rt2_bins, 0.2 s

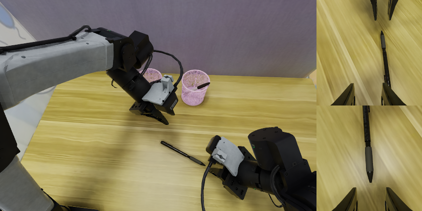R 166 -115 48, 27 56 -78, 88 -47 -3, 29. L 271 17 122, -31 -65 -69, -89 45 -3, 29. Camera 59 -5 550, 49 10 -86, 10 -99 -6

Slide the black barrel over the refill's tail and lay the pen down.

0 123 120 140 128 128 128 178 128 128 128 128 128 128 178
